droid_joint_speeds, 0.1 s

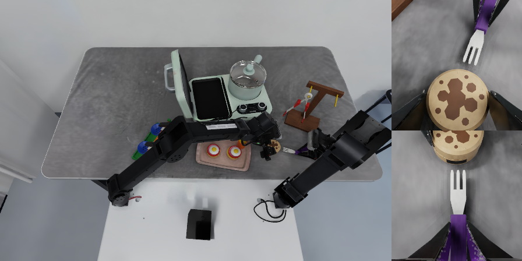R joints -53 98 54 -64 -30 -130, 188 -412 25, 14 52 -84, 96 -27 0, 15. L joints -68 144 116 -18 14 15, 216 -298 28, 5 -70 -72, -100 -7 0, 60. Camera -177 5 860, 49 2 -87, 2 -100 -1

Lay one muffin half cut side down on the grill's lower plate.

[0.00, 0.00, 0.00, 0.00, 0.00, 0.00, 1.00, -0.01, -0.08, 0.09, -0.18, -0.01, 0.00, 0.36]
